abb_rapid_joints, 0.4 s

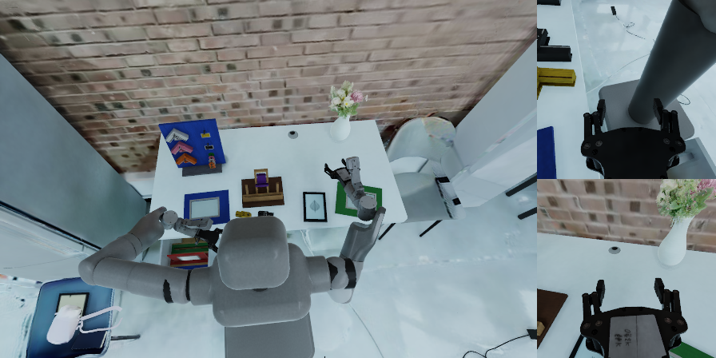R joints -5 14 32 -124 3 49 44, 465 -343 220, 94 21 -28, 22 -98 1, 70. L joints -57 71 99 -97 -47 -21 -64, 217 149 38, -31 -85 -43, -95 27 14, 68. Camera -121 -28 1220, 47 -2 -88, -7 -100 -1
T_ROB_R: MoveAbsJ [-4.6,13.8,31.9,-124.3,3.0,48.9,44.1], vmax, fine, tool0;
T_ROB_R: g_MoveTo 69.8;
T_ROB_L: MoveAbsJ [-57.1,70.9,99.4,-96.8,-47.0,-21.0,-64.5], vmax, fine, tool0;
T_ROB_L: g_MoveTo 68.2;

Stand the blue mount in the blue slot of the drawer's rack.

T_ROB_L: MoveAbsJ [-66.0,65.1,92.1,-97.4,-40.1,3.6,-61.2], vmax, fine, tool0;
T_ROB_L: g_MoveTo 69.4;
